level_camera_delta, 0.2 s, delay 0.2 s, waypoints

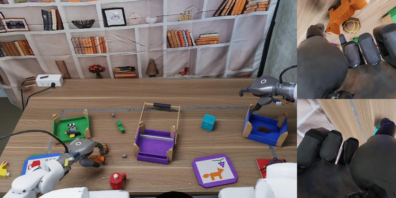R 436 760 792, 4 95 31, 45 26 -86, 71, tips -70 -124 233, -69 -208 232, -28 -136 138, -7 -141 132, 7 -152 120. L -219 913 608, 27 95 18, -1 -18 98, 41, tips -67 142 222, -67 192 221, -32 148 126, -15 158 120, 5 162 111. Camera 963, -1 68 73, 100 1 0

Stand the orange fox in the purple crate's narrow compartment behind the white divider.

R500500500500500499502t500500500i500500500 L499511501500500500499t500501500i501499500
